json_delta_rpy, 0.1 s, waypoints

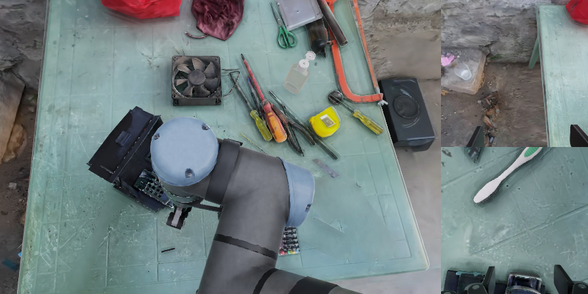R 335 8 57, 1 3 -100, -91 41 0, 64. L 371 476 421, 48 -2 -88, -1 -100 2, 87. Camera 218 -12 692, 33 -9 -94, -11 -99 5

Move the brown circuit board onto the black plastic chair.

{"right": {"position": {"x": -50.7, "y": -95.0, "z": 0.0}, "rotation": {"roll": -0.6, "pitch": 0.4, "yaw": 12.8}, "grip": 0.95}}
